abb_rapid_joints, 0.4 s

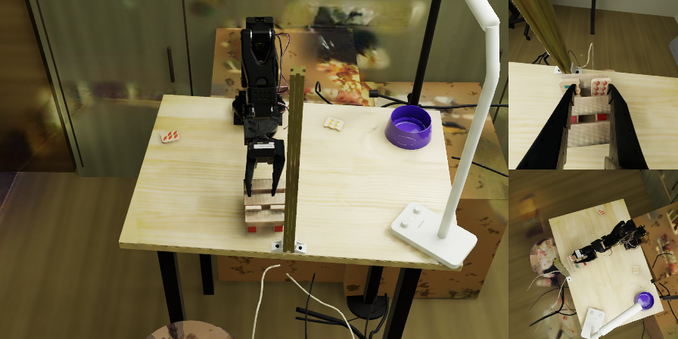R joints -4 -10 67 -40 -89, 261 14 79, 95 7 -32, 7 -100 -3, 32. Camera 1051 28 991, -67 -2 -74, -3 100 -1
MoveAbsJ [-4.4,-9.6,67.5,-39.8,-89.4], vmax, fine, tool0;
g_MoveTo 32.2;

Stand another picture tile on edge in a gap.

MoveAbsJ [-18.6,-30.8,63.8,-1.6,-92.3], vmax, fine, tool0;
g_MoveTo 39.9;
